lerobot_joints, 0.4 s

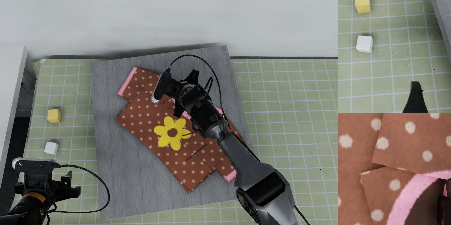R joints 36 136 -125 -17 53 -29, 520 -3 137, 52 12 -85, 81 -38 44, 12. L joints 7 49 -37 -8 44 9, 232 302 217, 60 -3 -80, -4 -100 0, 44. Camera 91 23 1005, 38 1 -93, 3 -100 0
{"right_j1.pos": 35.5, "right_j2.pos": 135.5, "right_j3.pos": -125.1, "right_j4.pos": -16.8, "right_j5.pos": 52.5, "right_j6.pos": -28.8, "right_grip.pos": 12, "left_j1.pos": 6.7, "left_j2.pos": 48.7, "left_j3.pos": -36.5, "left_j4.pos": -8.3, "left_j5.pos": 44.2, "left_j6.pos": 9.4, "left_grip.pos": 44}

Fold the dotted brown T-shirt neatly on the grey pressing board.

{"right_j1.pos": 39.5, "right_j2.pos": 137.7, "right_j3.pos": -124.4, "right_j4.pos": -14.0, "right_j5.pos": 39.5, "right_j6.pos": -48.9, "right_grip.pos": 0, "left_j1.pos": 6.7, "left_j2.pos": 48.7, "left_j3.pos": -36.5, "left_j4.pos": -8.3, "left_j5.pos": 44.2, "left_j6.pos": 9.4, "left_grip.pos": 44}
